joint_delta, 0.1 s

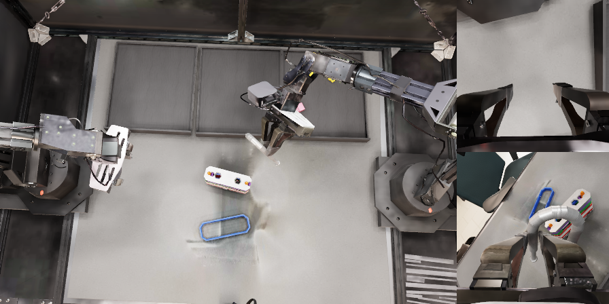R joints -33 10 16 54 81 -78, 56 -71 183, -74 36 -56, 65 57 -50, 12. L joints 3 -25 52 2 64 -164, 12 272 103, -1 -1 -100, 98 -21 0, 48. Camera -164 10 1061, 23 1 -97, 5 -100 0

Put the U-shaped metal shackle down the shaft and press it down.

R525534465518520401488 L500500500500500500501
